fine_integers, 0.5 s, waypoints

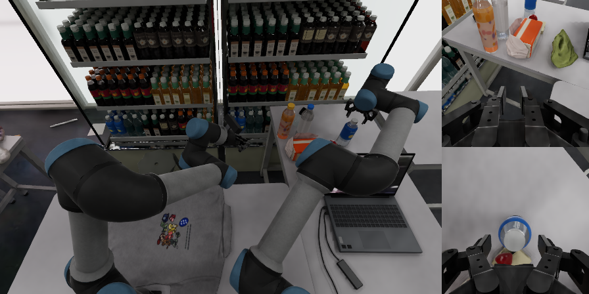R 787 -687 194, 13 -11 -99, -64 -77 0, 64. L 603 -133 221, 34 -66 -67, -89 -46 0, 20. Camera -54 -59 987, 64 3 -77, 2 -100 -2
78732,-68696,19388,28896,-10447,2459,6397,60348,-13339,22111,21738,-13161,9651,1979

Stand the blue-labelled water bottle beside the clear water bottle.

78801,-68790,17643,28891,-10452,2466,6420,60351,-13341,22130,21730,-13160,9667,2004
